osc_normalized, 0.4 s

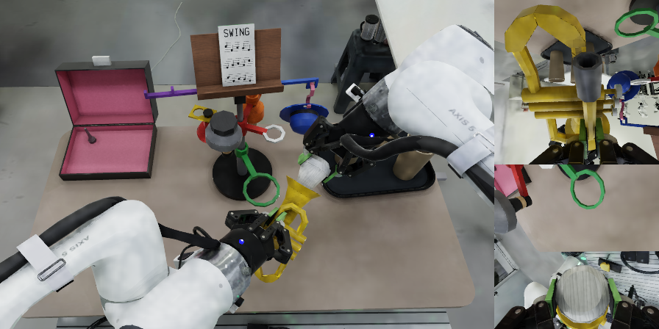R 386 -141 357, -12 57 -81, -34 -79 -51, 61. L 287 -63 348, 69 -52 -50, 60 80 0, 12. Camera -1 -8 982, 54 0 -84, -2 -100 -1

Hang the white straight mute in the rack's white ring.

[0.138, -0.107, 0.101, 0.000, 0.000, 0.000, 0.51, -0.002, -0.002, 0.002, 0.000, 0.000, 0.000, 0.99]
